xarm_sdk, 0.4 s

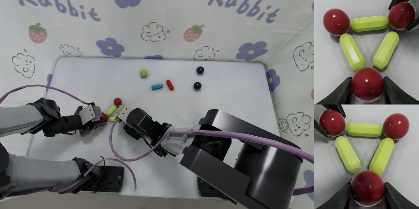R 214 139 21, 38 66 -65, 87 -49 1, 35. L 215 251 23, 35 -62 -71, -87 -49 0, 35. Camera 79 3 606, 33 3 -94, 4 -100 -2
right.set_servo_cartesian([214.1, 138.8, 21.2, 179.0, -49.5, 61.2])
right.set_gripper_position(328)
left.set_servo_cartesian([214.7, 250.9, 22.9, -179.7, -44.9, -61.1])
left.set_gripper_position(328)

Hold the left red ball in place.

right.set_servo_cartesian([212.3, 141.0, 20.2, 179.5, -49.9, 60.8])
right.set_gripper_position(213)
left.set_servo_cartesian([214.8, 250.8, 23.0, -179.7, -44.9, -61.1])
left.set_gripper_position(210)
